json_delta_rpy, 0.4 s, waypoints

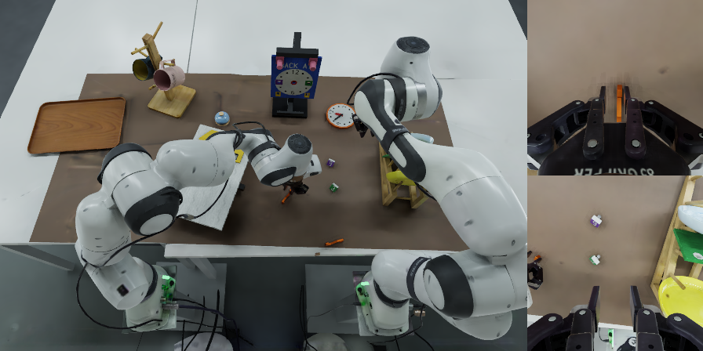R 406 -311 295, 0 1 -100, 12 -99 -1, 30. L 333 -86 17, 3 2 -100, -54 -84 -3, 26. Camera -168 -4 1145, 44 1 -90, 2 -100 0

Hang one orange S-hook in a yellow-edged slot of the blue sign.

{"right": {"position": {"x": -0.1, "y": 0.0, "z": 0.4}}, "left": {"position": {"x": -5.6, "y": -4.3, "z": -9.5}, "rotation": {"roll": -0.9, "pitch": 2.0, "yaw": 0.5}}}
